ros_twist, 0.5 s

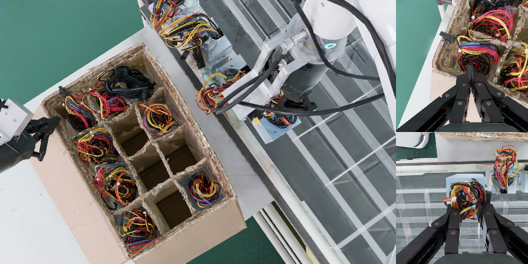R 378 -269 506, -4 9 -99, 99 14 -2, 19. L 571 113 293, 30 -60 -74, -89 -45 0, 0. Camera 233 -63 1305, 19 -9 -98, -42 -91 0

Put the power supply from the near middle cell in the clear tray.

right_twist: {linear: {x: 0.007, y: -0.027, z: -0.047}, angular: {x: -0.04, y: 0.04, z: 0.04}}
right_gripper: {position: 0.000}
left_twist: {linear: {x: 0.000, y: 0.000, z: 0.000}, angular: {x: 0.00, y: 0.00, z: 0.00}}
left_gripper: {position: 0.000}
